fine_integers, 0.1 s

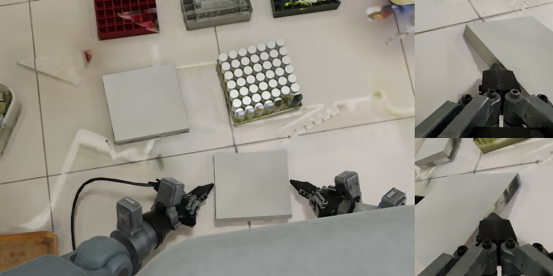R 225 -161 42, 59 59 -55, 35 -80 -49, 0. L 242 10 38, 43 -71 -56, -53 -70 48, 0. Camera 103 37 1208, 20 -3 -98, -14 -99 0
22499,-16059,4162,-23191,-1972,-9533,0,24226,1026,3826,22471,-4640,8348,0

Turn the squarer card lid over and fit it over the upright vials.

21613,-15260,2954,-23751,-936,-6690,0,23506,354,2923,23158,-3727,5662,0
